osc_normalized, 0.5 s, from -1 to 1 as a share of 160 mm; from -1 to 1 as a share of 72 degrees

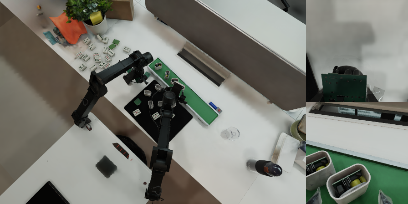R 553 -13 80, 84 16 -51, 21 -98 3, 59. L 451 223 50, -9 -5 -100, 22 97 -7, 38. Camera 208 -118 1071, 18 16 -97, 68 -74 0

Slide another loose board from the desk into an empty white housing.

[-0.422, -0.181, -0.044, -0.105, 0.248, 0.277, 0.02, 0.025, -0.007, 0.089, -0.004, -0.019, 0.000, 0.42]
